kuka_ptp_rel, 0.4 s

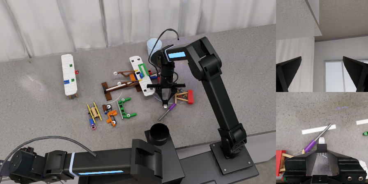R joints 16 140 91 -58 -11 30, 331 -120 54, -34 10 -94, 27 96 0, 25. L joints 72 42 24 -21 0 -1, 83 499 262, 23 72 -65, -95 31 1, 85. Camera -237 174 1146, 50 -14 -85, -28 -96 0

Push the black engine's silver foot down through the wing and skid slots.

R: PTP_REL {A1 0.00, A2 0.10, A3 0.07, A4 0.01, A5 0.00, A6 0.01}
R: GRIP(0.0)
